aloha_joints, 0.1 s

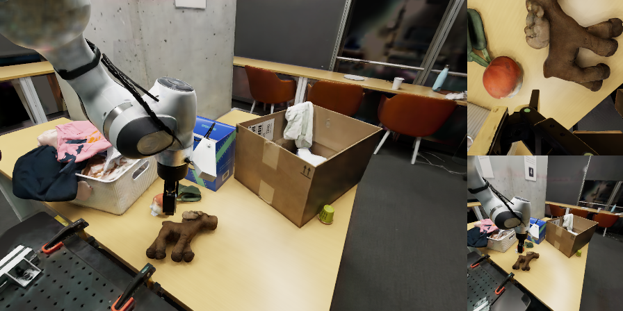R joints -35 23 26 -134 0 154 -139, 514 -43 173, 2 17 -98, -78 -61 -13, 80. Camera 186 -432 635, 73 44 -53, 54 -84 5
[-0.616, 0.396, 0.457, -2.336, -0.004, 2.687, -2.431, 0.91]

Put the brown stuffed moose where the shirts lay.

[-0.522, 0.593, 0.360, -2.255, -0.095, 2.798, -2.374, 0.90]
